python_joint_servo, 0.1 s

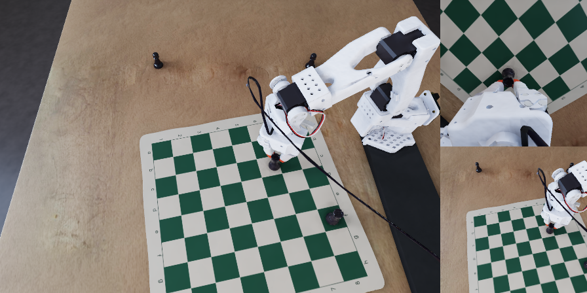R joints -16 11 8 72 -45, 201 54 38, -3 -1 -100, 85 -52 -2, 11. Camera 293 285 493, 0 -48 -88, -100 5 -3
arm.servo_j([-0.285, 0.189, 0.139, 1.264, -0.782])
arm.gripper.move(0.011)

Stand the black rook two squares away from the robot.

arm.servo_j([-0.290, 0.187, 0.161, 1.215, -0.786])
arm.gripper.move(0.034)
